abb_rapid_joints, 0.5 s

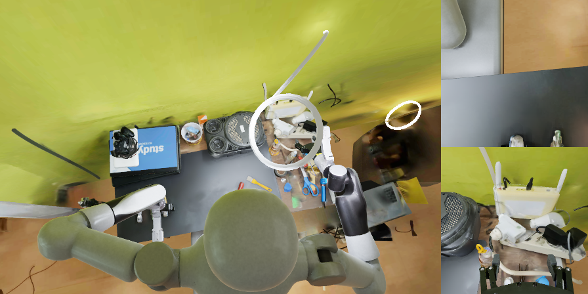R joints -18 44 15 -119 51 46 -4, 458 -332 212, 81 14 -57, 16 -99 -2, 69. L joints -81 68 128 -111 46 -26 -46, 225 305 20, -9 0 -100, -6 100 0, 29. Camera 33 40 1360, 34 0 -94, -6 -100 -2
T_ROB_R: MoveAbsJ [-18.1,44.3,14.7,-119.1,50.7,46.1,-4.4], vmax, fine, tool0;
T_ROB_R: g_MoveTo 69.4;
T_ROB_L: MoveAbsJ [-80.9,68.1,128.1,-111.2,45.7,-25.7,-45.6], vmax, fine, tool0;
T_ROB_L: g_MoveTo 29.0;

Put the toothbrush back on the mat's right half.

T_ROB_L: MoveAbsJ [-88.0,74.8,126.0,-116.8,42.8,-31.5,-51.4], vmax, fine, tool0;
T_ROB_L: g_MoveTo 29.6;
